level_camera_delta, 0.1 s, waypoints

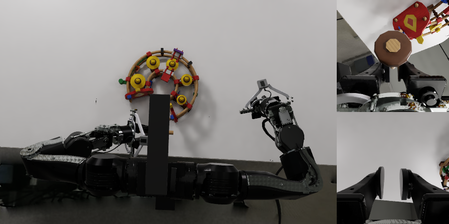R 308 1412 255, -8 89 46, -98 1 -19, 25. L -54 1406 146, 77 60 19, 6 -36 93, 13. Camera 1560, 0 99 15, 100 0 0

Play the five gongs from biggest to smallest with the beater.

R500500500500500500501 L495516500499500500487
